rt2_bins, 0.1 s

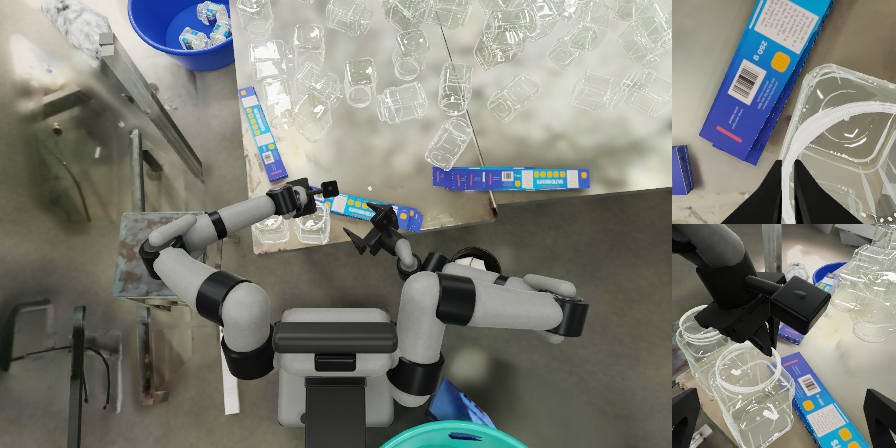R 323 -58 268, 63 73 -26, 75 -66 0, 89. L 413 81 150, 22 -21 -95, -96 -22 -17, 6. Camera -33 -3 1320, 31 0 -95, 0 -100 0

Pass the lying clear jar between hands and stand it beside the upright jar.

0 127 129 128 126 128 129 1 128 128 128 128 128 128 255
